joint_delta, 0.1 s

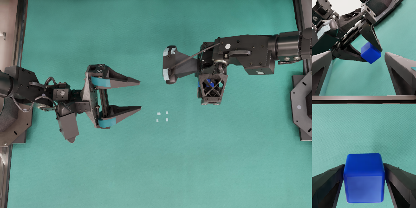R joints -12 8 26 1 56 -10, 61 -122 59, -1 0 -100, 100 -3 -1, 39. L joints 0 3 64 0 -68 45, 1 66 158, 0 -100 0, -71 0 -71, 62. Camera -155 5 778, 22 1 -98, -1 -100 -2

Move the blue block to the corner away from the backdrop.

R631480509495505632487 L500500500500500500501
